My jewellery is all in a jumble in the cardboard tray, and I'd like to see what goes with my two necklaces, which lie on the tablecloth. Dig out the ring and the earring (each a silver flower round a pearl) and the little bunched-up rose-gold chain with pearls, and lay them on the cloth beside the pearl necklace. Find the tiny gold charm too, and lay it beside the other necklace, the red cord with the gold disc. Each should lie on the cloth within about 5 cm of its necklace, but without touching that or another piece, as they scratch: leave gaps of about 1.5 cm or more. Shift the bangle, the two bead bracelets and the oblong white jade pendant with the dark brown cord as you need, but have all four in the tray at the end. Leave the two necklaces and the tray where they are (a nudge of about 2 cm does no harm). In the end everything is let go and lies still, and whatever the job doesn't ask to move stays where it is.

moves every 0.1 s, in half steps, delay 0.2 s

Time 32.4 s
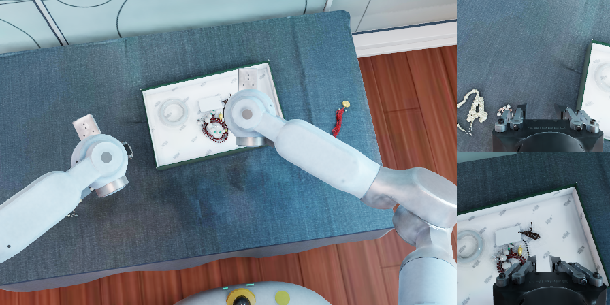C574 R502800358495594533600505501021e583729286 L431794329487595530589499545045e381694246

R482514511496506499500
R487518504e481476523
R491516504496502497500e489468526
R500514508
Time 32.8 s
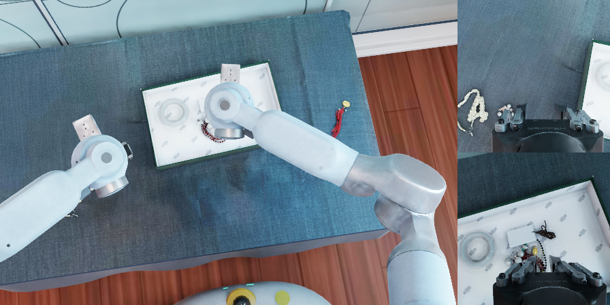C574 R495804359496595530600505497021e575725291 L431794329486595529589499545045e381693246

R497512506498504500500
R496512501
R494512501e493478517
R494512501498502500500e490474518
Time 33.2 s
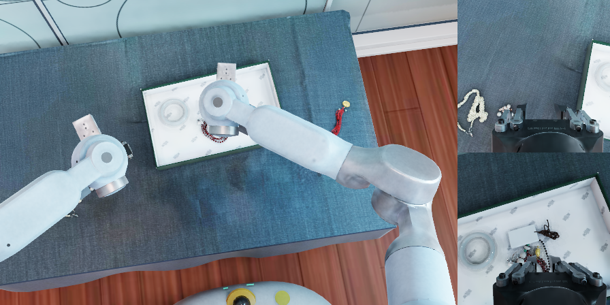C574 R494806360498596528600503496021e573722294 L431794329486595530589499545045e381693246

R500508508
R499506504
hold
Re498490508
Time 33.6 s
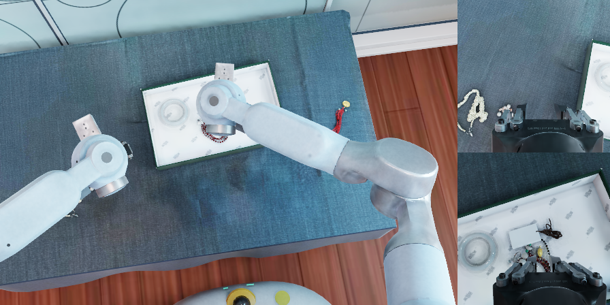C574 R493809360498596527600503494021e572719296 L431794329486595530589499545045e381693246

Re498490508
R503498505
R504498503
hold
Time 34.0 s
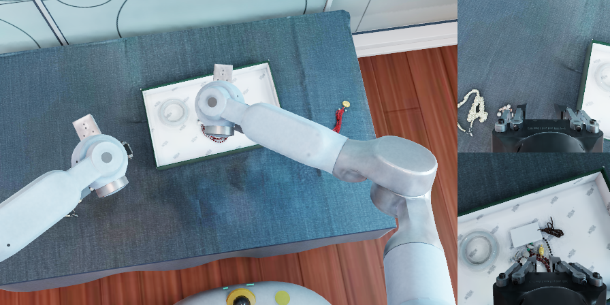C574 R492809360498596527600503495021e571718297 L431794329486595530589499545045e381693246

hold
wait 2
R499512506
R496524509
R497522506
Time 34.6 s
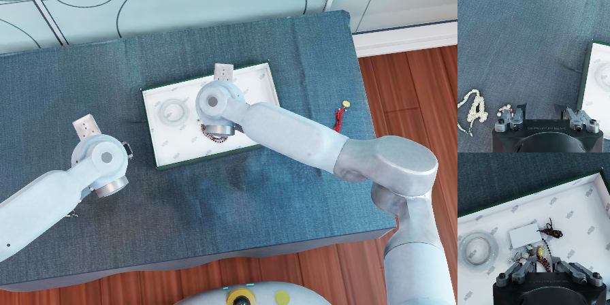C574 R492809360498596527600504494021e571718297 L431794329486595530589499545045e381693246

R500520502
R500520502e491494506
R500520502e491492506
R501510504
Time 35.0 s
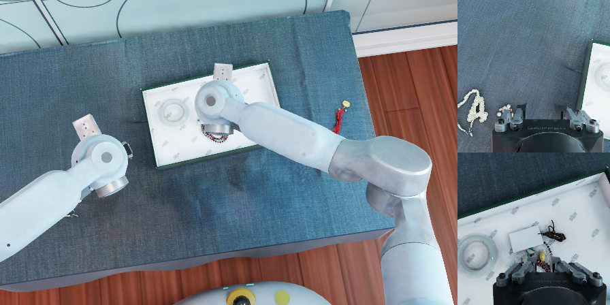C574 R492813362498596527600504494021e569718297 L431794329486595530589499545045e381693246

R501510504
R499514504
R499514504
R500510500
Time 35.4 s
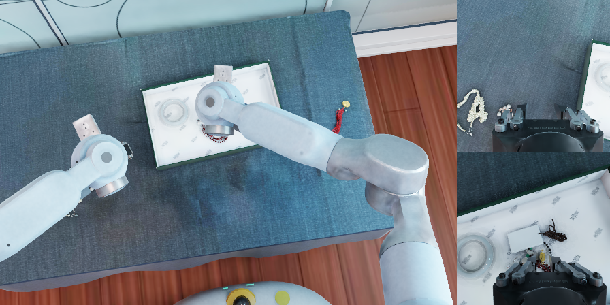C574 R492815363498596527600504494021e568718298 L431794329486595530589499545045e381693246

R500506498
R498504498
R498504498
hold
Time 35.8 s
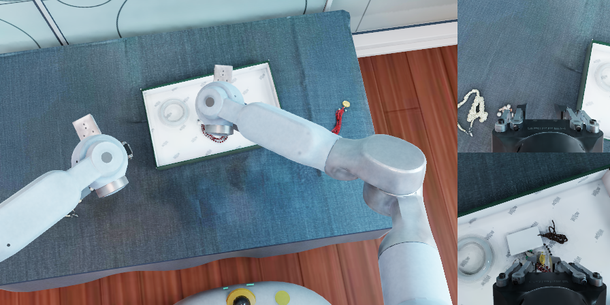C574 R492816363498596527600503494021e567718297 L431794329486595530589499545045e381693246

R500502498498500500494
R500500498498500500494
R500500500500500500490
R500500500500500500491
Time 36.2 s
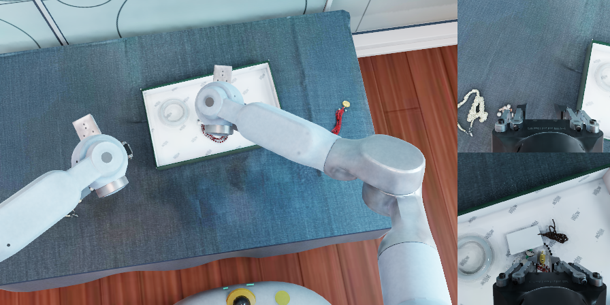C574 R492817363498596527600503494018e567718297 L431794329486595530589499545045e381693246

R498498500500500500493
R498498500500500500495
R498500500500500500495
R500500500500500500495
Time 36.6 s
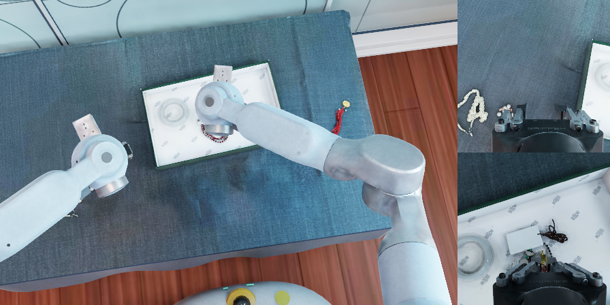C574 R492817363499596527600503494009e567718297 L431794329486595530589499545045e381693246

R500490500500500500504
R500480500
R498460502
R497444504
R497442506
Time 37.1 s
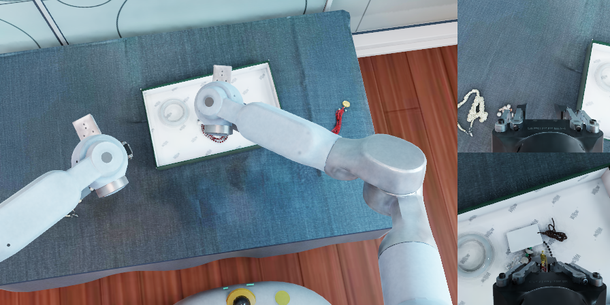C574 R492815362499596526600502494009e568717298 L431794329486595530589499545045e381693246

R495446503
R498466502
R497486504e503486507
hold
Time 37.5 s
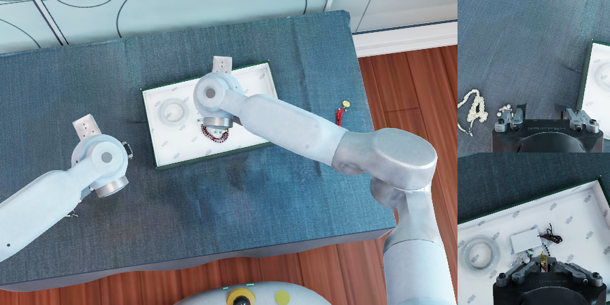C574 R492805363499596527600503494009e570714299 L431794329486595530589499545045e381693246

R501496504
R502498502
hold
hold
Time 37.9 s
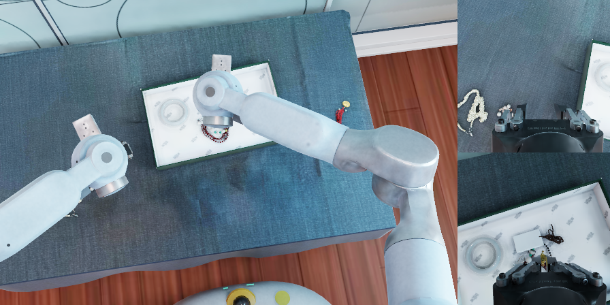C574 R491804363498596527600503495009e571713300 L431794329486595530589499545045e381693246

R526498501
R551498502500504500500
R567498501
R564498494500504500500
R562496496
R562496496500504502500
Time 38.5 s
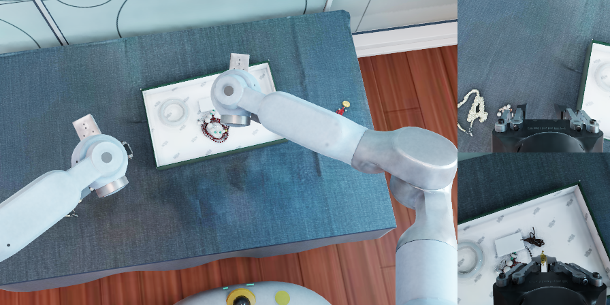C574 R503804363500596527600502492009e580712299 L431794329486595530589499545045e381693246

R564496496
R564498496500504500500
R562496494
R564496496500504502500
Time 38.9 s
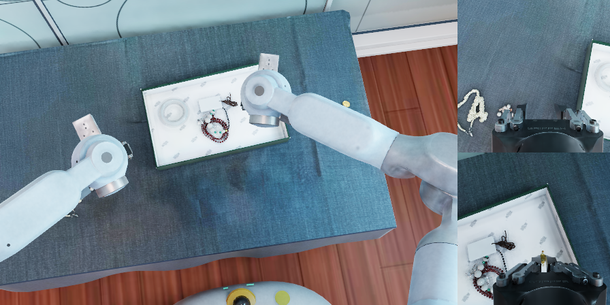C574 R517803363501596527599502489009e592710295 L431794329486595530589499545045e381693246

R565496498
R564498496500502502500
R564498496500504500500
R564498496
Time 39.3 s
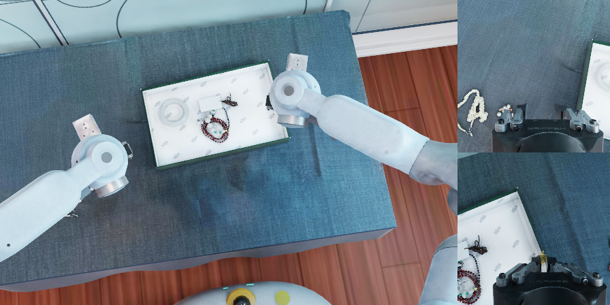C574 R531803363501596527599503486009e602708291 L431794329486595530589499545045e381693246

R562500498500502502500
R567504499500504502500
R567506499
R544524496500502500500
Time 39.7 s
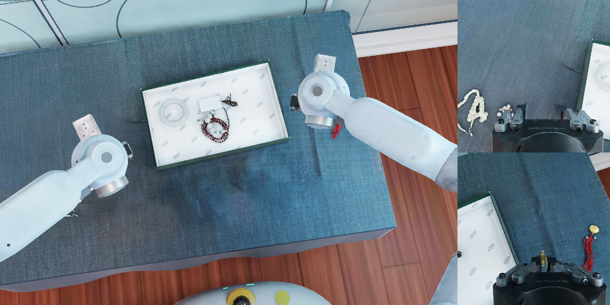C574 R545803362501596527599503484009e611706286 L431794329486595530589499545045e381693246

R525538499
R515542495498504500500
R517534497
R510526500
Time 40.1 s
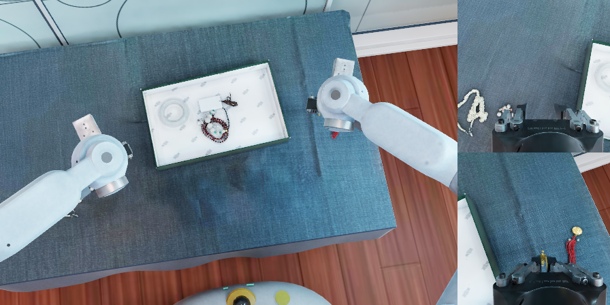C574 R554808362502596527598503482009e615705283 L431794329486595530589499545045e381693246

R506516499
R502514498
R500514500
R500518498
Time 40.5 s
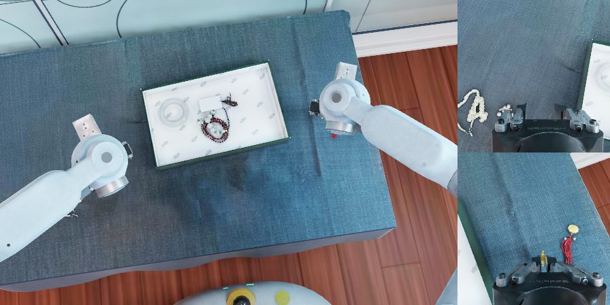C574 R556812362502596527598503480009e615707283 L431794329486595530589499545045e381693246

R500518498
R502518498e497496506
R502516498e497496506
R502506500
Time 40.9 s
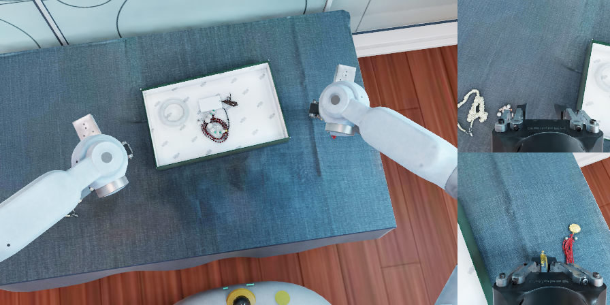C574 R556815362502596526598503481009e614708283 L431794329486595530589499545045e381693246

hold
hold
hold
R498500502502500500514
R498500502502500500512
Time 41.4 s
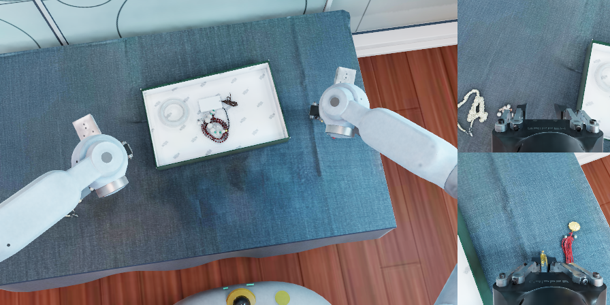C574 R557817362502596526598503480009e614707283 L431794329486595530589499545045e381693246

R498500498500500500509
hold
hold
hold
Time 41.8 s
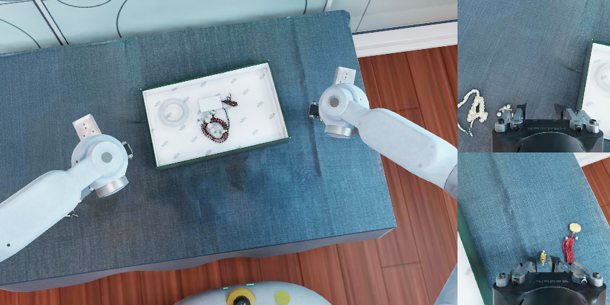C574 R556817362502596527598503480021e614707283 L431794329486595530589499545045e382693247

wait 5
R500482500 L518502510500502502494
R502464500 L537506519500502502494
R503440505 L555508529498508502488
R505428505 L557510531496510501488
R503432507 L553508531498510502488
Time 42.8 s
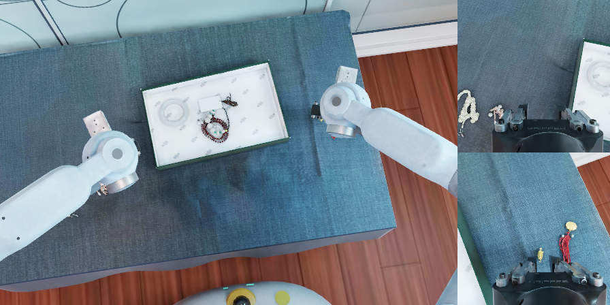C574 R557813361503596526598502480021e615705283 L437795332487595530590499543039e385695251

R511436504 L550510528497510504488
R520436500 L553512531495512505492
R526436503 L555510531497512504500
R518448503 L553508533497510504500
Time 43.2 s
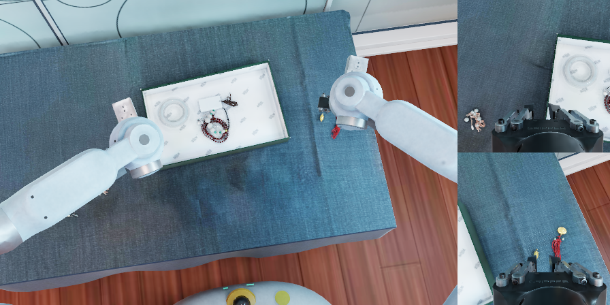C574 R560800361503596526598503480021e620700281 L449797338488595528593501536023e393698261

R514460503 L553510531495510503500
R514468501 L555508531497510504500
R506480503 L551510532497510504500
R499490504 L555512533495512503500
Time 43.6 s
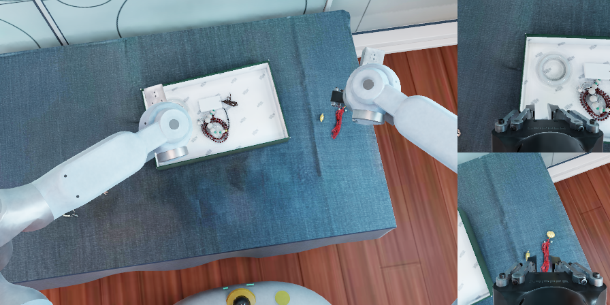C574 R565791360503596526598503480021e624696278 L462799344489596527596504528021e403700271

R497496504 L551510532497510504500
R497496504 L549510530497510504500
R497496504e498484508 L542510526497508504500
R497496504e498482508 L534508525498506502500
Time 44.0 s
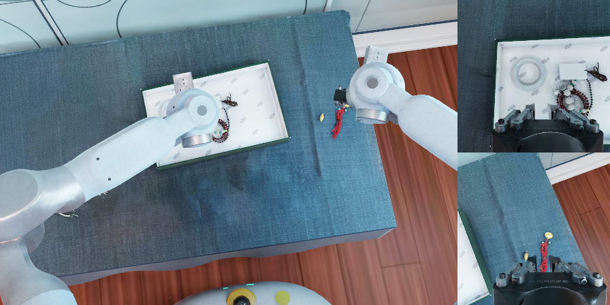C574 R566790360503596527598503480021e625695278 L474801350489596525598506519021e415701278

R501496504 L527508519498506502500
R501496504 L520506514
R499496504 L515510509500504502500
R500498502 L509512508
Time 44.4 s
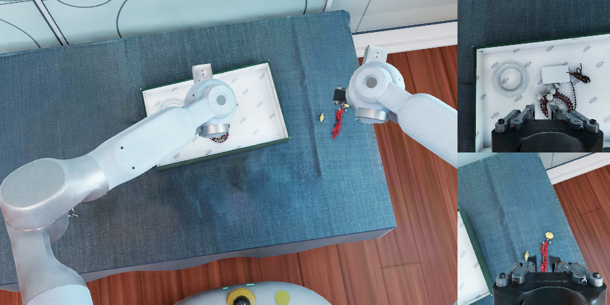C574 R565790360503596527598503480021e625693278 L482803355489596524599508515021e423702282

L505514505e515488509
L506514503498502500500e513488509
Re499486506 L501508506
Re499484506 L503506507500502502500
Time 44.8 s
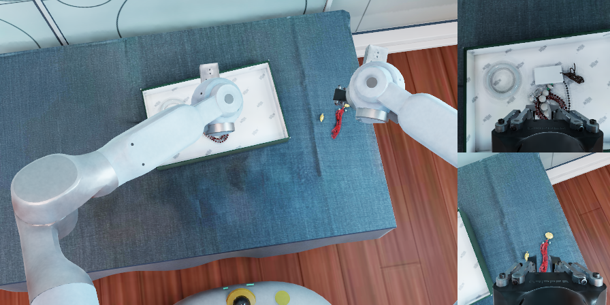C574 R565789360503596527598503480021e625692278 L485805356490597524599508513021e427702284

R501496504 L506508503
R499496504 L504508501
L500506500
L498506498
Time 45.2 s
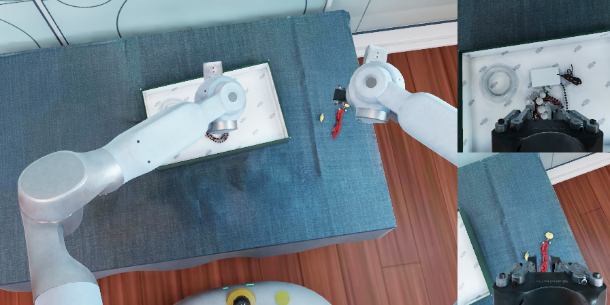C574 R565789361503596527598503480021e625691279 L486806357489596524599508511021e429701285

L498504498
L498504498
L498504498
L498504498
L498504498
L498504498
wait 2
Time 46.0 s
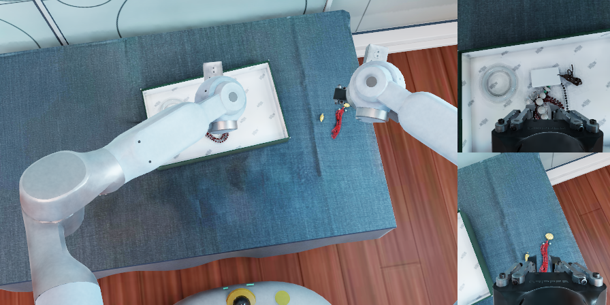C574 R565789361502596527598503480021e625691279 L486806357489597524599508511021e429702285

hold
L498512502
L497522504
L496522501
L498518502
L497514504
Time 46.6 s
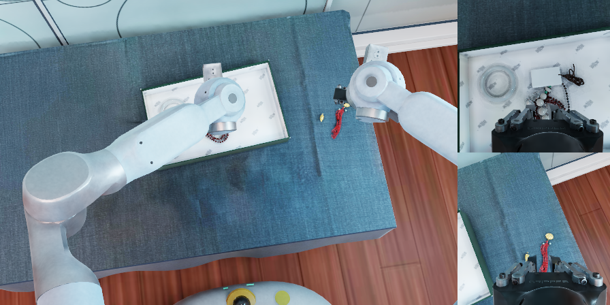C574 R565789361502596527598503480021e625691279 L485809358489597524599508511021e430703285

L497514504
L497510504
L500510502
L500510502
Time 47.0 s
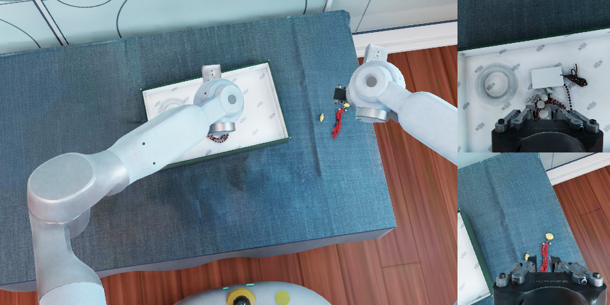C574 R565789361502596527598503480021e625691279 L485812358489597524599508511021e431704285

L500512502
L500508502
Le503492505
Le501490504
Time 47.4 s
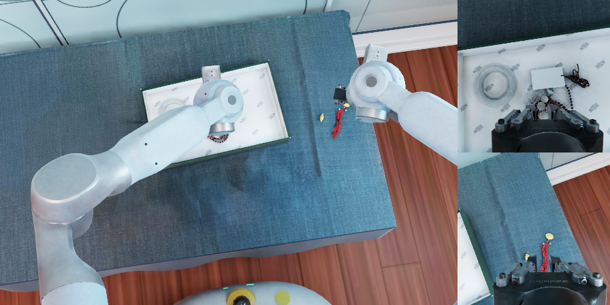C574 R565789361502596527598503480021e625691279 L484814359489597524599509511021e432705285

L495498503
L499496504
L499496504
L499496504
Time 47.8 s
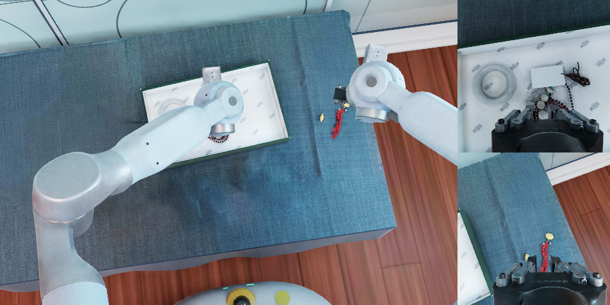C574 R565789361502596527598503480021e625691279 L485815358489597523599509511021e433704285

hold
L500498502500502500494
L500498502500502500494
L498498502500500500489
L498498502500500500491
L500498502500500500492
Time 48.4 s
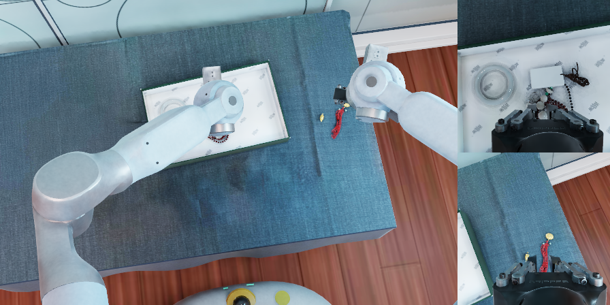C574 R565789361502596527598503480021e625691279 L485815358489597523599509510015e433704285

L500498502500500500495
L498498502500500500495
L500490492500500500504
L501484482
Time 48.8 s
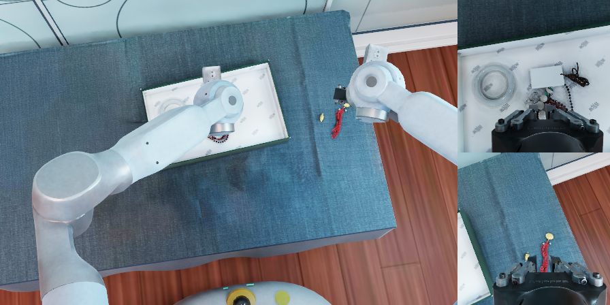C574 R565789361502596527598503480021e625691279 L485815359489597523599509510013e432704285

L503470486
L503458493
L502440500
L500432502
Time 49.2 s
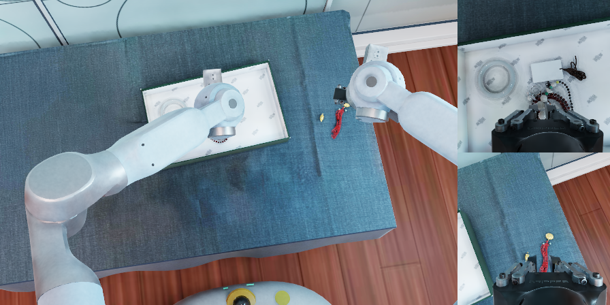C574 R565789361502596527598503480021e625691279 L485811355489597523599509510013e430702285

L501456506
L501484504
hold
hold
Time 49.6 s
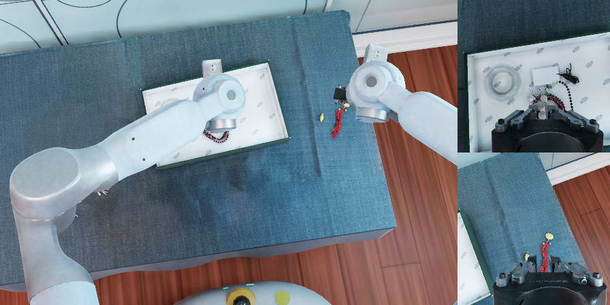C574 R565789361502596527598503480021e625691279 L485802356489597524599508510013e426698285

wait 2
L476500485504496499500
L454500473507492495500
L443504460507492495500
L447506457507492493500
L452508456507492493500
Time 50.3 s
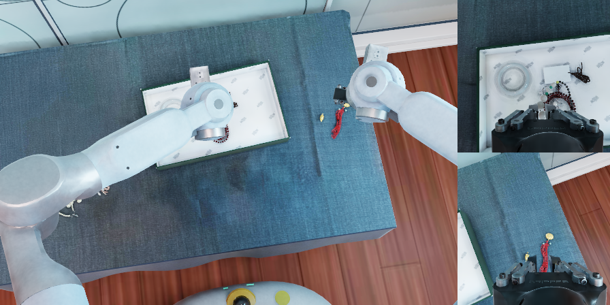C574 R565789361502596527598503480021e625691279 L478801353490596527599507515013e419698282

L462526466507492495500
L480540476505494495500e474534466
L488544479503496494500e485536473
L489534486503494494500
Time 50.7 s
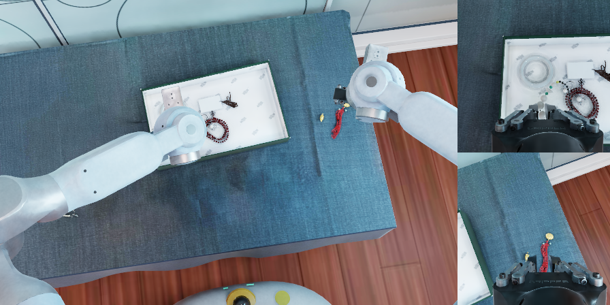C574 R565789361502596527598503480021e625691279 L468804347491594532598502521013e407699274

L489524492503496496500
L497514495
L497514495
L498516500
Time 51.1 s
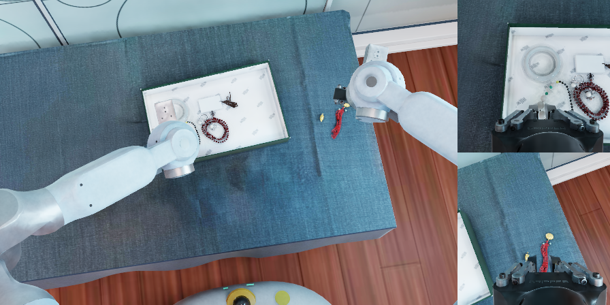C574 R565789361502596527598503480021e625691279 L466810344493594534597499524013e405704270

L498518498
L498516498
L502514498
L502514498
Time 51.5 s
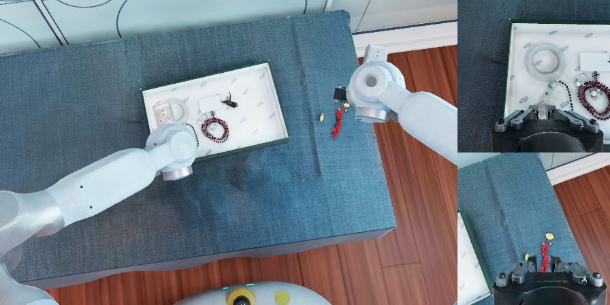C574 R565789361502596527598503480021e625691279 L465813344493594534597499524013e404705270

L502514500
L502510500
L502504498
hold
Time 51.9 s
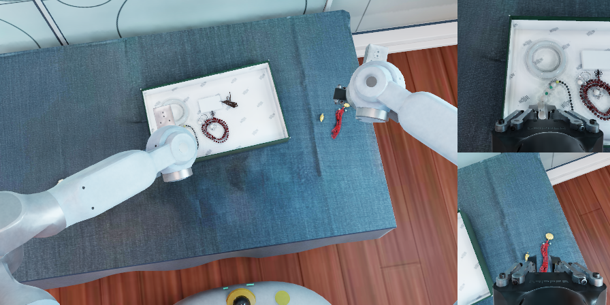C574 R565789361502596527598503480021e625691279 L465815344493594534597499524013e405705269

hold
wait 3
L502502500500500500514
L502500500500500500512
L500500500500500500509
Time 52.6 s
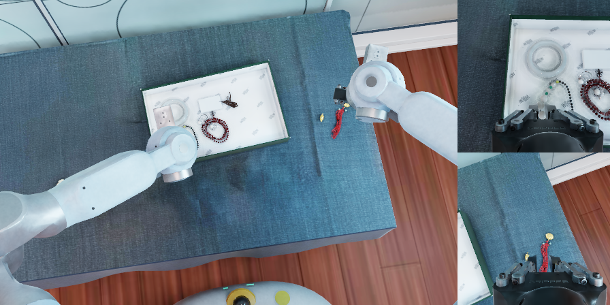C574 R565789361502596527598503480021e625691279 L465816344493594534597499524014e405706269

hold
hold
hold
hold
